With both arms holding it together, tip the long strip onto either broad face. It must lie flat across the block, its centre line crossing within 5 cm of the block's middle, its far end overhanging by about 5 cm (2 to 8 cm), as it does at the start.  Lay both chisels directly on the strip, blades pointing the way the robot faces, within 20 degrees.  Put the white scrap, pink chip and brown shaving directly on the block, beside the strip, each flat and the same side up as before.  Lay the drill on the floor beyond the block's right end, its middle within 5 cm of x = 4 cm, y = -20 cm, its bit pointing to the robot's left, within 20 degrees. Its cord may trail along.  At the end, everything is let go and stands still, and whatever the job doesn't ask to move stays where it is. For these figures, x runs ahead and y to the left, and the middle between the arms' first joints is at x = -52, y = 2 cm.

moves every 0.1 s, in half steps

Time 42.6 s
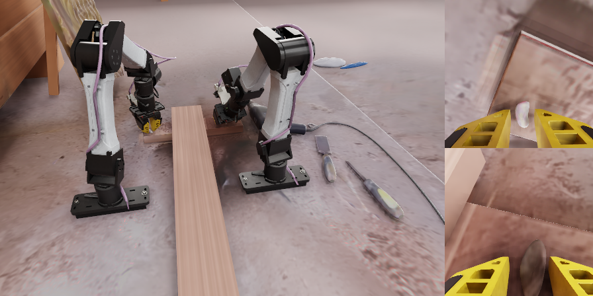C536 R499649504470576558589501545031 L435650487498600503580500559019

R504418489 L500470500
R524406488497498503500 L501464502
R546412483496500501500 L501458504
R553438473490500498500 L501460504
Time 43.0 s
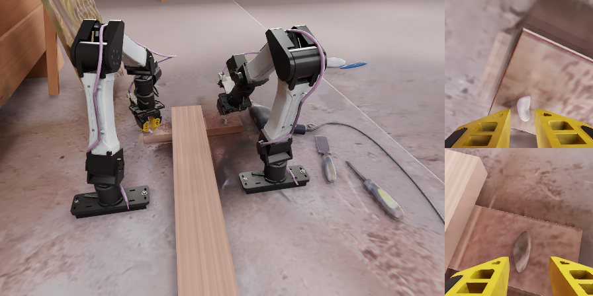C536 R504638503471578556590502543031 L435649487497600501580501559019

R560460463485498497500 L500458503
R562466459483494496500 L500454503
R562464461486494499500 L500452506
R562458461489494499506 L498450507
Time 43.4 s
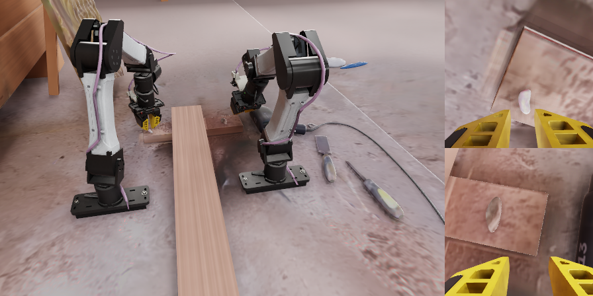C536 R517636497476584548592503540032 L435647486497600500581502559019

R562456461490492498506 L495448507507500499500
R557458462492492499500 L494450505
R557458460490492498500 L490452506506500500500
R561458457490492498500 L487452506507498502500
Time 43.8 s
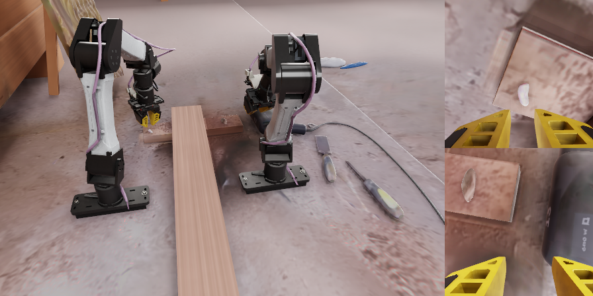C536 R529634491480589541593504537036 L435644487497600500581502558019

R556460458492490499500 L482454507508498501500
R558462457492490499505 L474458506510496502500
R556464455490490498505 L465460508512494505500
R552464456490490498500 L466464510512494505500
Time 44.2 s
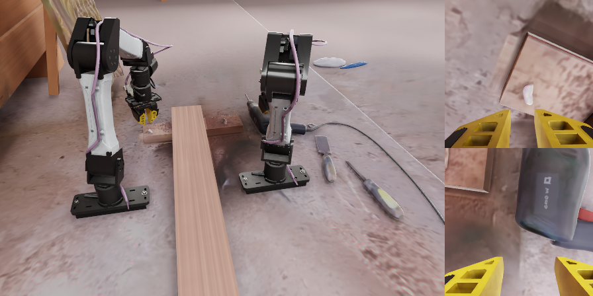C536 R541631485484593534594504535041 L433641487497600502580501559019

R554468455490490498500 L464470510512494508500
R555472451489490499500 L461476509512496508500
R554474452490490498500 L460480508512496508500
R554474452490490498500 L458482509513496510500
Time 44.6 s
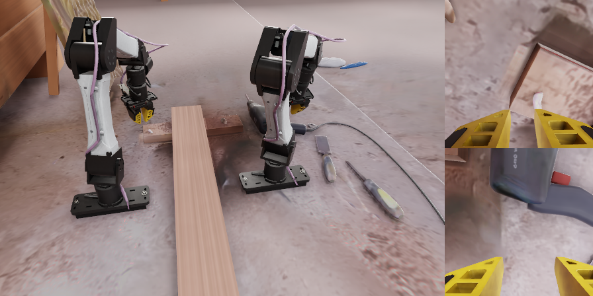C536 R552629478486595526594505533041 L429641487495600503579501561019

R555476451490490498500 L459482511513496510500
R555478454492492496500 L461482512513496510500
R557480450491492495506 L461482512515496508511
R559482446489490493506 L458484512515494508511
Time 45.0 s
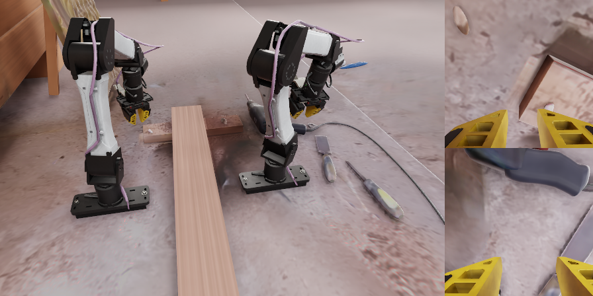C536 R563628471487597520594506532044 L425642488493600505578502562026

R558482448488492492500 L459482511515494508507
R557484444488492492500 L459482513515496508500
R558486441488492492500 L459482513513496510500
R555488441488494492500 L462482514513496510500
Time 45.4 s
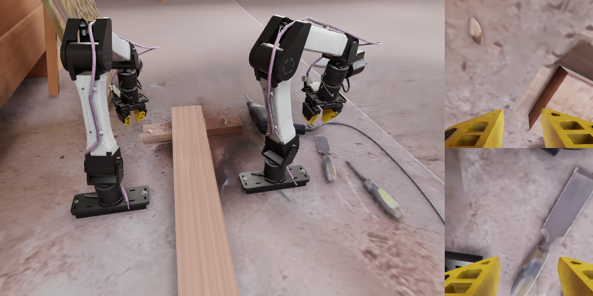C536 R574628462491599513595505531046 L420643488492599507577502564030

R554490437486494493500 L461482512515496511500
R553490435486492493500 L458484512515496511500
R550490435488494492500 L459482511513494510500
R548492433485494492512 L458480515516494510500
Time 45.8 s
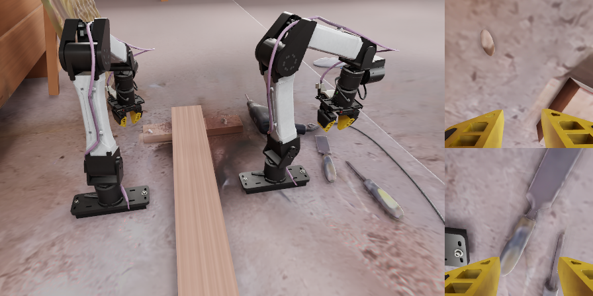C536 R583629452493600506595505530048 L416644488489599509576502565030

R547494429485494492512 L458480515516494510500
R548494433485494492507 L459482513516496510500
R549496430485496489500 L459482513515496511500
R551496431484496487500 L458480515515496511500
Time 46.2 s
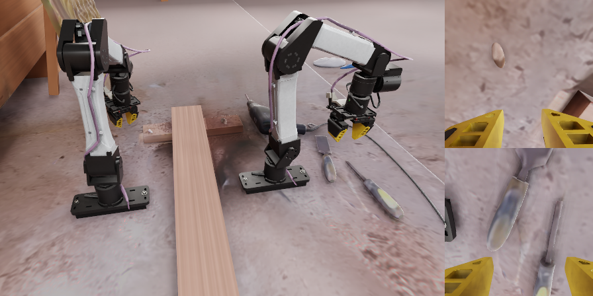C536 R590631441495600497596505529057 L412645489487599512575502566030

R550496432484496487500 L459480513515496511500
R552498428484496487500 L458480515515494511500
R552498428484496487500 L458482512515494511500
R549496430487496487500 L459480513515494511500
